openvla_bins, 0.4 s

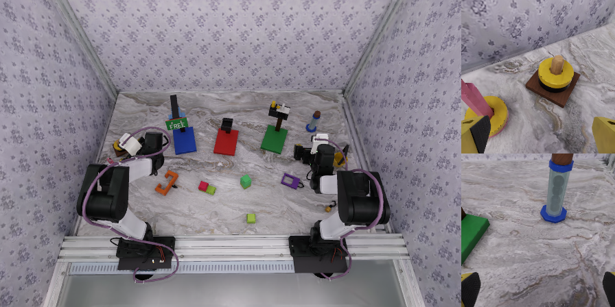R 334 -29 1041, 9 -54 83, 100 5 -8, 93. L -403 -5 1013, -76 -16 63, 50 -77 40, 78. Camera 957, -1 -50 -86

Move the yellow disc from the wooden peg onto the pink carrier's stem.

128 128 128 128 128 128 255 122 118 142 125 126 127 215
